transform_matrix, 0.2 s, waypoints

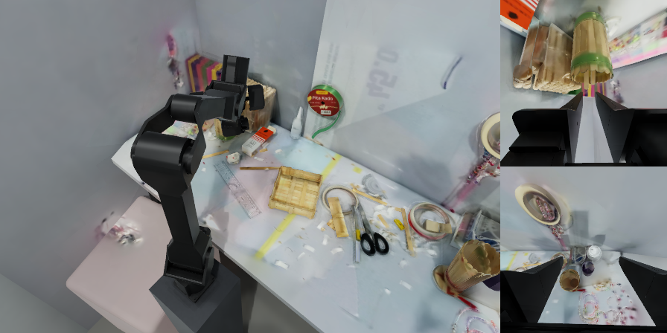R 359 -250 286, 77 -1 -64, 0 -100 2, 86. L 386 490 146, 55 62 -56, -76 65 -1, 19. Camera -124 3 699, 50 39 -77, 62 -79 0
right matrix: 0.641 -0.005 0.768 0.359 0.009 -1.000 -0.013 -0.250 0.768 0.015 -0.640 0.286; gripper: 0.086
left matrix: -0.359 -0.756 0.548 0.386 -0.430 0.655 0.621 0.490 -0.828 -0.013 -0.560 0.146; gripper: 0.019

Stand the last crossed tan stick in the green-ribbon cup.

right matrix: 0.640 -0.005 0.768 0.359 0.009 -1.000 -0.014 -0.250 0.768 0.015 -0.640 0.286
left matrix: -0.273 -0.820 0.502 0.358 -0.650 0.542 0.532 0.490 -0.709 -0.181 -0.681 0.166; gripper: 0.021
